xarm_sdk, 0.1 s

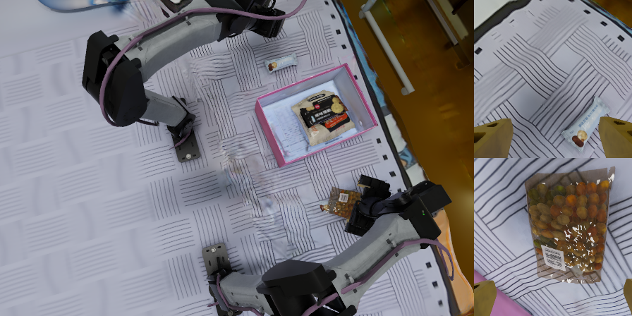R 409 -123 91, 6 12 -99, -55 -83 -13, 94. L 309 413 181, 53 42 -73, 70 -71 10, 62. Camera 105 -24 804, 4 15 -99, 96 -28 0
right.set_servo_cartesian([408.9, -123.3, 90.7, -172.6, 0.9, -33.3])
right.set_gripper_position(845)
left.set_servo_cartesian([308.9, 412.8, 181.3, 172.1, -42.2, 49.8])
left.set_gripper_position(558)

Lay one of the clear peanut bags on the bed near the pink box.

right.set_servo_cartesian([409.0, -123.7, 89.2, -172.7, 1.1, -32.9])
right.set_gripper_position(850)
left.set_servo_cartesian([308.9, 412.8, 181.2, 172.1, -42.1, 49.8])
left.set_gripper_position(564)
